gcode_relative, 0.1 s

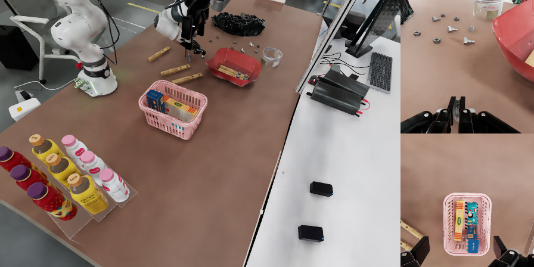R 557 -542 461, -1 0 -100, 6 -100 0, 91. L 349 23 38, 66 47 -58, 58 -81 0, 10. Camera 847 -1137 852, -22 55 -80, 89 45 6

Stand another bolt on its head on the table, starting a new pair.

T1 G91 G1 X0.0 Y0.0 Z0.0 A0.0 B0.0 C0.0 S90.7
T2 G91 G1 X0.0 Y0.2 Z-2.1 A0.0 B0.0 C0.0 S0.4
